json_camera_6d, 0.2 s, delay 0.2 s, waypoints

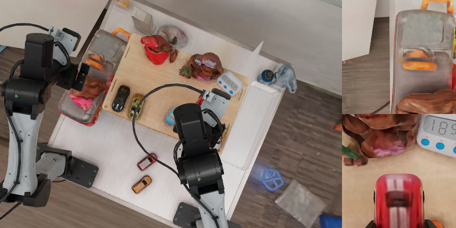R 72 -12 1216, 12 -52 85, 91 39 11, 28. L -253 -133 1264, 19 -37 91, 92 39 -4, 98. Camera 1567, 0 -6 -100
{"right": {"position": [0.072, -0.012, 1.216], "rotation": [0.390, -0.758, -0.523, 0.913, 0.393, 0.111], "gripper": 0.028}, "left": {"position": [-0.253, -0.133, 1.264], "rotation": [0.342, -0.844, -0.413, 0.919, 0.392, -0.038], "gripper": 0.098}}

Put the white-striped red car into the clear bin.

{"right": {"position": [0.121, -0.001, 1.222], "rotation": [0.324, -0.784, -0.530, 0.941, 0.324, 0.096], "gripper": 0.000}, "left": {"position": [-0.253, -0.133, 1.264], "rotation": [0.342, -0.844, -0.413, 0.919, 0.391, -0.038], "gripper": 0.098}}
